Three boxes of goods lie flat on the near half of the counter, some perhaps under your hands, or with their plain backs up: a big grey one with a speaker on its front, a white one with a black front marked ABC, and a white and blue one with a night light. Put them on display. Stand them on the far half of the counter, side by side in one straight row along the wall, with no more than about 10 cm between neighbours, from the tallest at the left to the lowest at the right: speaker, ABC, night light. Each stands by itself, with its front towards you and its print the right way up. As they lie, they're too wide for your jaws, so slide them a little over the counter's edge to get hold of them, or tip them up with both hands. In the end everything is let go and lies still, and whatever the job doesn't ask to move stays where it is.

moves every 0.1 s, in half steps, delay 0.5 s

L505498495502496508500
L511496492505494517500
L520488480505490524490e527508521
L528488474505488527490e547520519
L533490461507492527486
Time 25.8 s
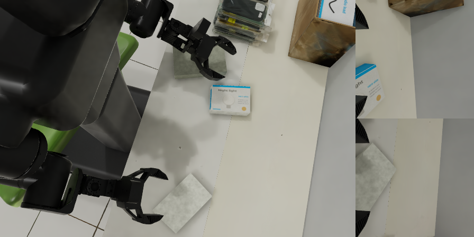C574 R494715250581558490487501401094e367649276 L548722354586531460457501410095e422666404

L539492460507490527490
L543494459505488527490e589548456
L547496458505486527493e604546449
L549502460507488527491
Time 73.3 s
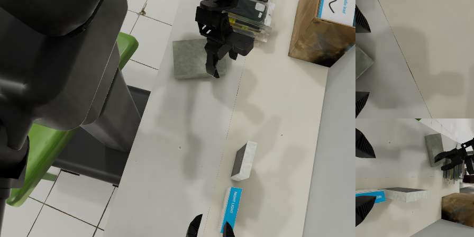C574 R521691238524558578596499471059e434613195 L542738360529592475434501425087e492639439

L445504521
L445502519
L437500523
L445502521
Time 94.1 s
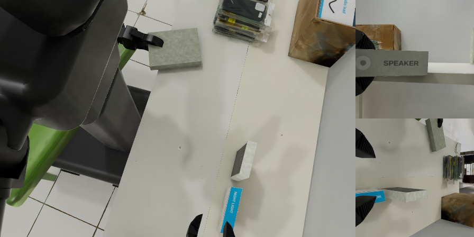C574 R521691238524558578596499471059e434613195 L487740386596500471500600500028e415656414

L500478500e498482519
L497490496
L498496498
hold
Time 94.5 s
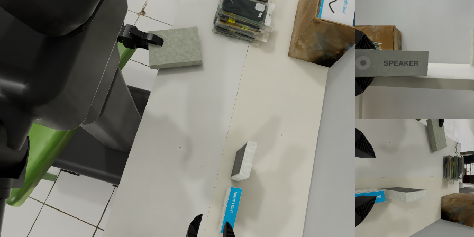C574 R521691238524558578596499471059e434613195 L487737386596500471500600500028e414653416

hold
L505476495499500506490
L510454490500502510490
L522434477502504520490
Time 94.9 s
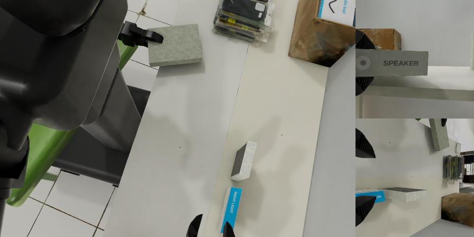C574 R521691238524558578596499471059e434613195 L487734387596500471500600500028e412649419

L534432467504506530490
L546426454502508532490
L551430449502508532490
L551438449501506528490
L550450452501504524490
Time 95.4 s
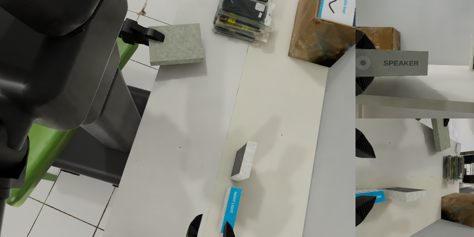C574 R521691238524558578596499471059e434613195 L488729385595507470492600501028e411643422

L545460459500504520490
L547462458500504520490
L550466455502504522490
L555464450500504518490
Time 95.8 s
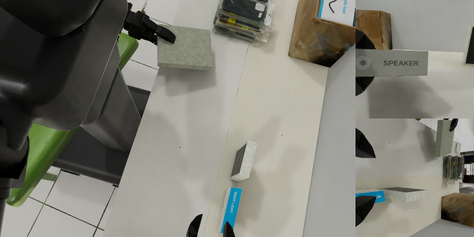C574 R521691238524558578596499471059e434613195 L499717375588534466465594505028e410627432

L559464450500504518490
L559468450500506520490
L561466447500506518490
L561470447502504518490
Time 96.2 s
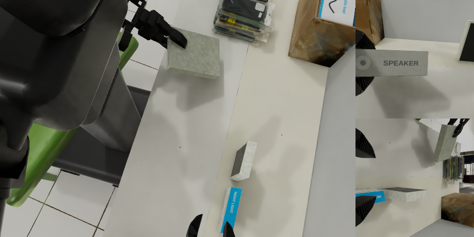C574 R521691238524558578596499471059e434613195 L506712368580549465451587508028e413625436

L563472445500504518490
L564472443499504516490
L546478462497502507490
L544480463498502509490
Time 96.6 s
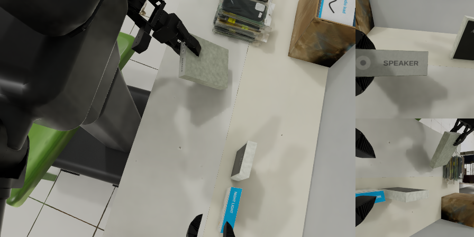C574 R521691238524558578596499471059e434613195 L516708359569563463436576511028e419634436

L546492456502504520490e570584443
L565480446502504518490e592592429
L567482446500504518490
L565486446500504520490
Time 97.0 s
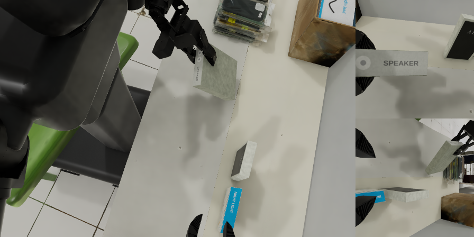C574 R521691238524558578596499471059e434613195 L527703348558572462426566514028e432654430

L559488450500504518490
L559490448500504520490
L559494448503504526490
L553492457502504520490
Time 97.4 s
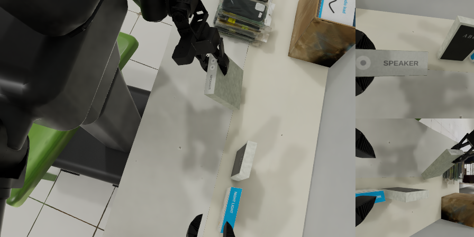C574 R521691238524558578596499471059e434613195 L535704340542582462416551518028e447668419

L551496457502504520490
L545504459503504524490e597484463
L542500463500504520490e591476476
L536502477503504516490
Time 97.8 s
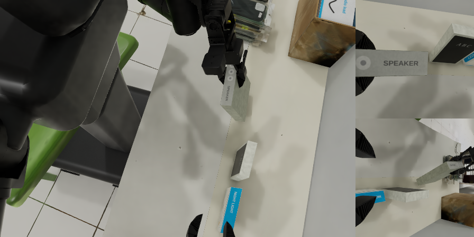C574 R521691238524558578596499471059e434613195 L544703331528589463410537521028e466675408

L528506478503504516490
L522504477501504516490
L517502484500502512490e553472500
L516502487502502510490e549468511
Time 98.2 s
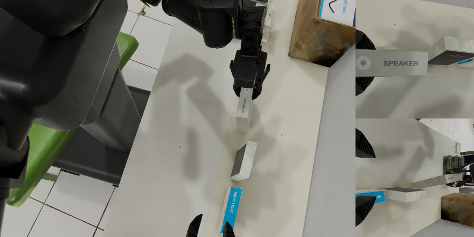C574 R521691238524558578596499471059e434613195 L553704322510592463405520525028e485674397

L514500497
L511500492501502504490
L508504490500502508490
L510502488500502510490e539472502
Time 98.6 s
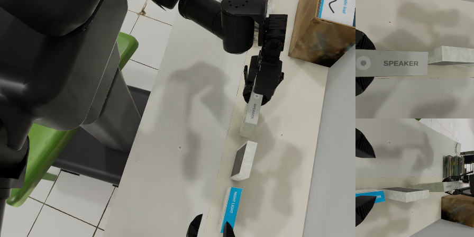C574 R521691238524558578596499471059e434613195 L557705318498593463404508527028e495671393

L510500490502502508490e542466508
L514498499
L506498497
hold
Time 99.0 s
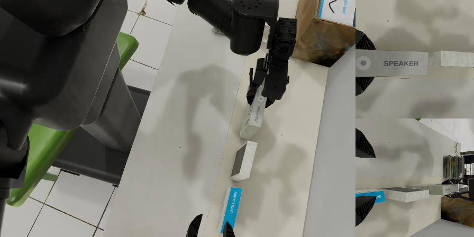C574 R521691238524558578596499471059e434613195 L559706317493593465404503528028e502666394

hold
hold
L500502500
L500508500
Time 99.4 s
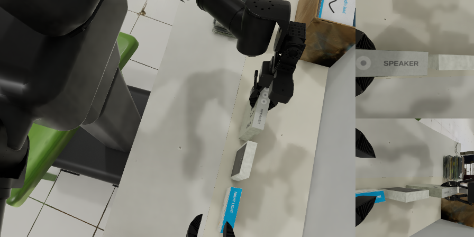C574 R521691238524558578596499471059e434613195 L560707316489593466404500529028e506663394

L498514500498500500490
L498516500e506490519
L498516500498500498490e509488523
L501508506
L498506500
L498510500
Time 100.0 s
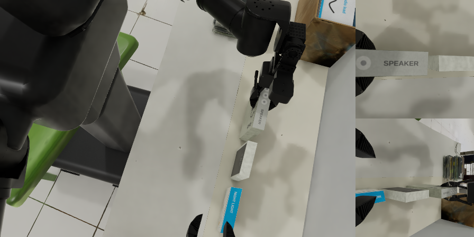C574 R521691238524558578596499471059e434613195 L560708316490593465404500529028e507663395

L498508500500500500532
L496504499500500500532e504494507
L496502499500500500528e504494507
L500500502502500500512
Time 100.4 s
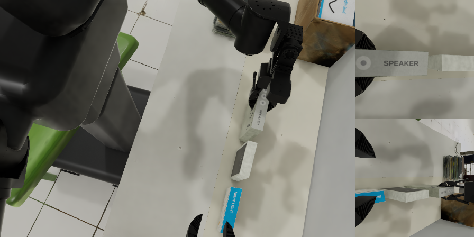C574 R521691238524558578596499471059e434613195 L560710316491593464404502529028e507662397

hold
hold
hold
hold
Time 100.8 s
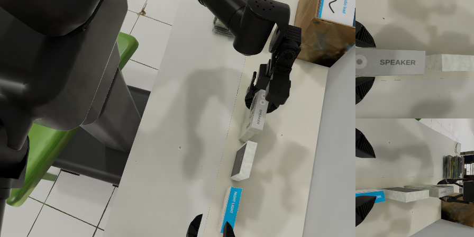C574 R521691238524558578596499471059e434613195 L560711316491593464404502529052e507662398

hold
hold
hold
hold
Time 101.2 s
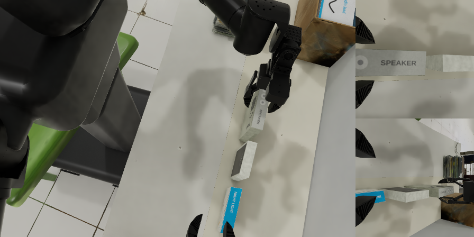C574 R521691238524558578596499471059e434613195 L560711316491593465404502528059e508661398

L501482506
L502462510
L503434516
L502416520
L486432521e519462543
L471458518e512466549
L465476517
L469480510
L479488508
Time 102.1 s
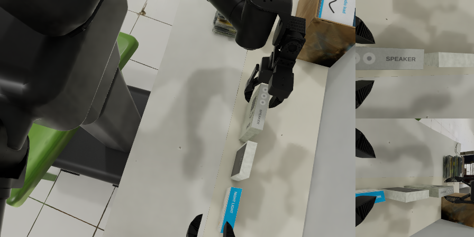C574 R521691238524558578596499471059e434613195 L559700319490593465404500529059e510658401

L483494505e505478526
L483496507e507474527
L487494509
L487496505
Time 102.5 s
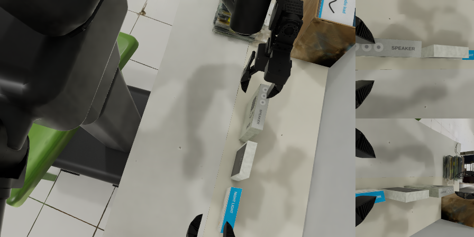C574 R521691238524558578596499471059e434613195 L554693322491593465404501528059e512653407

L487496505
L487498505e502486518
L487498505e502482518
L495496505
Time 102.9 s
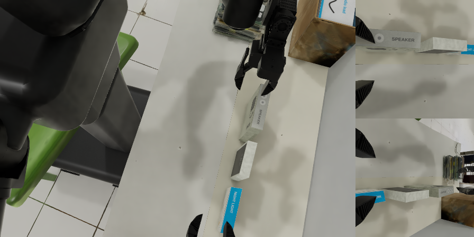C574 R521691238524558578596499471059e434613195 L550692323491593465404501528059e512650411

hold
hold
hold
hold
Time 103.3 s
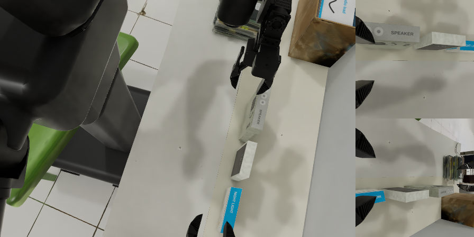C574 R521691238524558578596499471059e434613195 L547691324490593465404501528059e512649413

hold
hold
hold
hold
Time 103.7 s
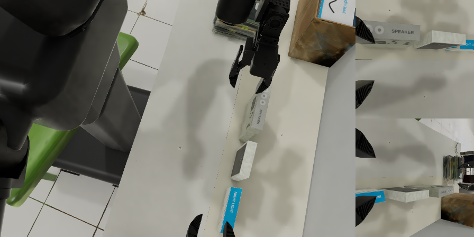C574 R521691238524558578596499471059e434613195 L547691324491593465404501529059e512648414

hold
hold
hold
hold
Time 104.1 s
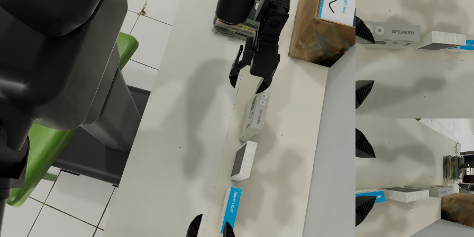C574 R521691238524558578596499471059e434613195 L547691324491593465404502529059e512648414

hold
hold
hold
hold
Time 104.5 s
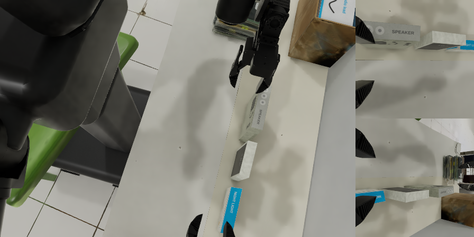C574 R521691238524558578596499471059e434613195 L547691324491593465404502529059e512648414

done
